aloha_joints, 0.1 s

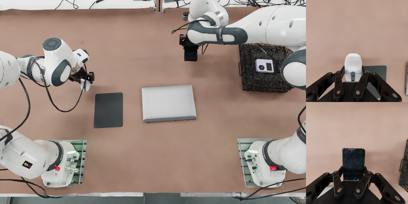R joints 22 34 13 -94 -11 125 42, 582 -175 135, 0 -4 -100, -6 -100 4, 73. L joints -28 -3 13 -156 1 155 -19, 391 416 100, 3 -1 -100, 1 -100 1, 58. Camera -48 35 1022, 32 1 -95, -1 -100 -1
[-0.488, -0.045, 0.227, -2.730, 0.017, 2.702, -0.326, 0.66, 0.382, 0.588, 0.219, -1.634, -0.198, 2.180, 0.725, 0.83]

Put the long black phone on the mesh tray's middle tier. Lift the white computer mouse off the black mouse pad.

[-0.450, 0.082, 0.261, -2.602, -0.040, 2.670, -0.185, 0.20, 0.304, 0.500, 0.237, -1.737, -0.152, 2.218, 0.628, 0.36]
